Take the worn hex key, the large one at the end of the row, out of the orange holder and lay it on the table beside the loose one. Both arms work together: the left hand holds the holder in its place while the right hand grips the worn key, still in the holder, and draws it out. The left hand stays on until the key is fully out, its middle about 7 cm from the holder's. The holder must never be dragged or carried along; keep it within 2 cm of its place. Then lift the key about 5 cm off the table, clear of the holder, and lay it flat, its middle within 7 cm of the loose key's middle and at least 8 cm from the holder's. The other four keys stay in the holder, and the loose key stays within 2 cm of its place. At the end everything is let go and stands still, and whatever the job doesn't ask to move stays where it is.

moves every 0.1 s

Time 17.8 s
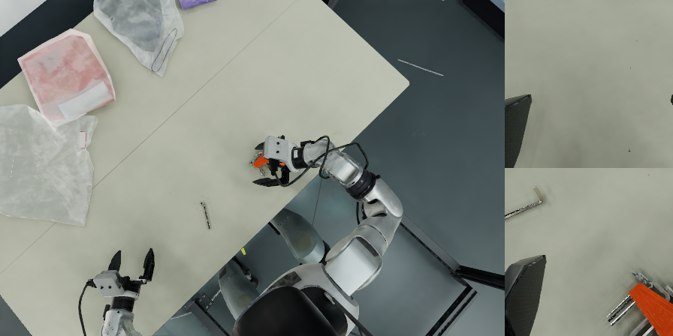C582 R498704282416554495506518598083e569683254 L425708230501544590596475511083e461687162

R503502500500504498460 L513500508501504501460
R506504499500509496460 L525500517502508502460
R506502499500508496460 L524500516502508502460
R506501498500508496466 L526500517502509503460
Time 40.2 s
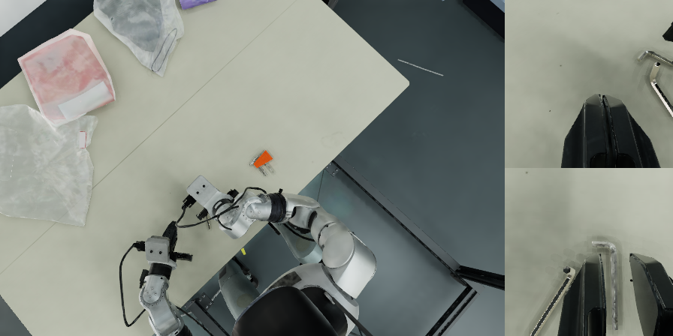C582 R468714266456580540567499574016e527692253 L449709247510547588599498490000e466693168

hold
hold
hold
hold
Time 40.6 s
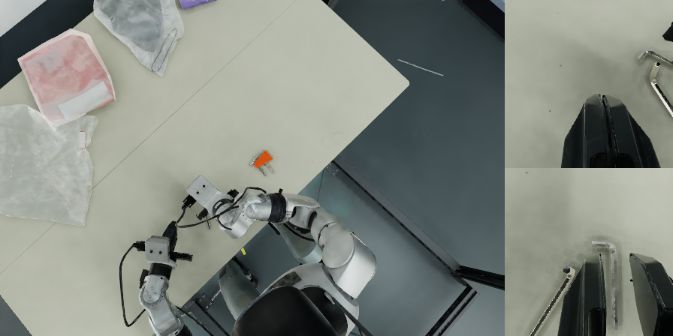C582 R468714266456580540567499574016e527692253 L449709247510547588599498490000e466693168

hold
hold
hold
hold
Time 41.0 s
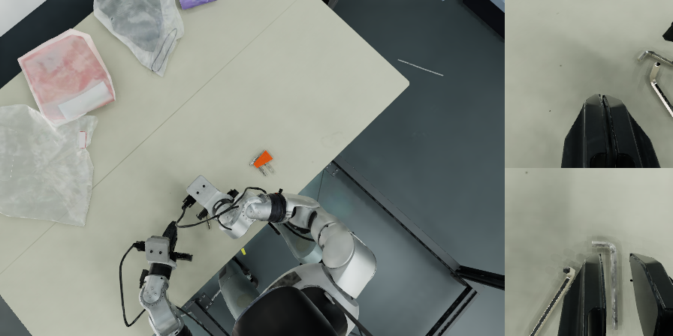C582 R468714266456580540567499574016e527692253 L449709247510547588599498490000e466693168

done
